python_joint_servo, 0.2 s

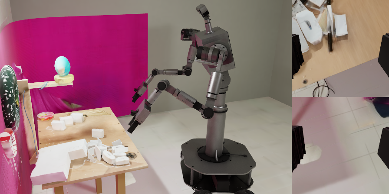R joints 119 -90 -60 -78 12 53 -9, 656 -388 -61, 60 3 -80, 2 -100 -2, 72. L joints 63 74 -104 -108 -16 84 -17, 634 534 117, 57 -1 -82, -2 -100 0, 72. Base. Camera 548 2034 843, 0 -94 -34, -100 0 0
right.servo_j([2.077, -1.567, -1.043, -1.366, 0.204, 0.919, -0.165])
right.gripper.move(0.072)
left.servo_j([1.097, 1.286, -1.809, -1.880, -0.272, 1.462, -0.303])
left.gripper.move(0.072)
base.move(0.000, 0.000, 0.000)

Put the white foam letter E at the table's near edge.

base.move(0.010, 0.000, -0.010)
